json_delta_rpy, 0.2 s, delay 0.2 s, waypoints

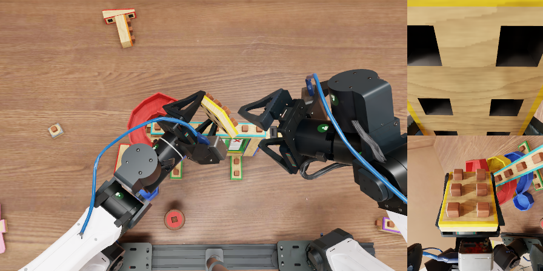R 212 -57 367, 33 71 -62, -41 -48 -78, 85. L 281 22 294, 77 -64 -2, -41 -47 -79, 63. Camera 26 42 910, 31 -2 -95, -1 -100 2

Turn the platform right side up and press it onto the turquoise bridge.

{"right": {"position": {"x": -0.2, "y": 0.1, "z": 0.2}, "rotation": {"roll": -0.1, "pitch": 0.2, "yaw": 0.0}}, "left": {"position": {"x": -17.4, "y": -9.0, "z": 6.6}, "rotation": {"roll": -2.5, "pitch": -1.7, "yaw": -2.6}, "grip": 0.24}}
